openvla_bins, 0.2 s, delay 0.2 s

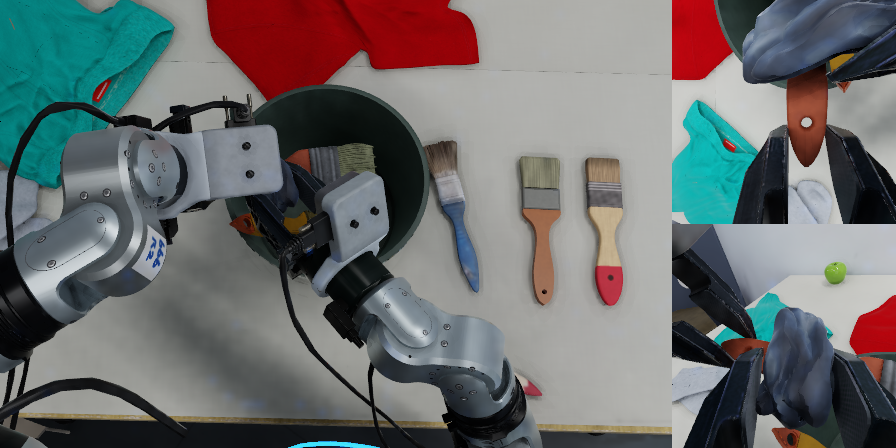R -55 -36 659, -63 -71 30, 75 -47 46, 34. L -112 -38 665, 17 -3 99, 13 99 0, 20. Camera 842, 2 -30 -95

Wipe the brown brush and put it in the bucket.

128 128 128 128 128 128 0 127 128 128 128 128 127 0
